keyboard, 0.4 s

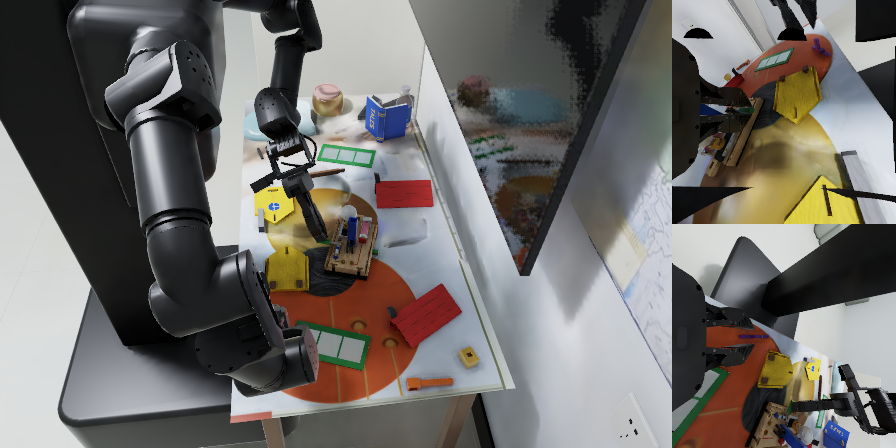R -177 972 672, -31 66 68, 91 0 42, 30. L -40 970 915, 39 75 -53, 19 49 85, 13. Camera 1032, 0 71 70, 100 0 0

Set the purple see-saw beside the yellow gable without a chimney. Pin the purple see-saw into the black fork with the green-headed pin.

R> a8 f15 w15 L> x13
